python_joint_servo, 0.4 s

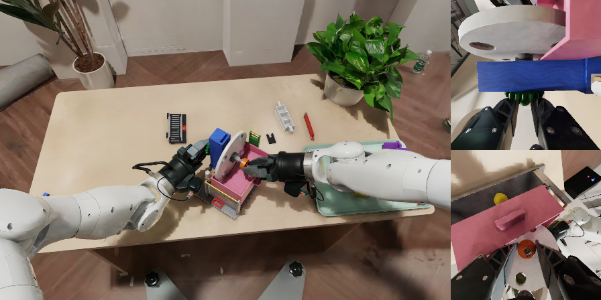R joints 2 -42 -46 -86 -70 4 -34, 469 -64 126, 29 85 -44, -69 50 52, 31. L joints 16 -55 42 -78 2 5 53, 542 47 129, 72 -69 0, 1 1 -100, 16. Camera 83 16 816, 53 -2 -85, -5 -100 0
right.servo_j([0.041, -0.740, -0.805, -1.499, -1.220, 0.068, -0.601])
right.gripper.move(0.031)
left.servo_j([0.276, -0.955, 0.731, -1.355, 0.034, 0.085, 0.928])
left.gripper.move(0.016)

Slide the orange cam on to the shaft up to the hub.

right.servo_j([0.029, -0.766, -0.795, -1.476, -1.210, 0.068, -0.601])
right.gripper.move(0.000)
left.servo_j([0.277, -0.958, 0.731, -1.356, 0.036, 0.079, 0.929])
left.gripper.move(0.000)
